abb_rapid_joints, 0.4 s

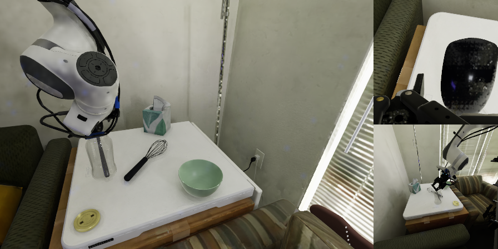R joints 5 30 7 -116 87 143 46, 626 224 197, 30 70 -65, 92 -38 1, 88. Camera 319 -346 484, 76 48 -44, 55 -83 4
MoveAbsJ [5.2,29.7,6.6,-116.1,87.3,143.3,45.7], vmax, fine, tool0;
g_MoveTo 88.0;

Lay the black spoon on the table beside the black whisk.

g_MoveTo 48.1;
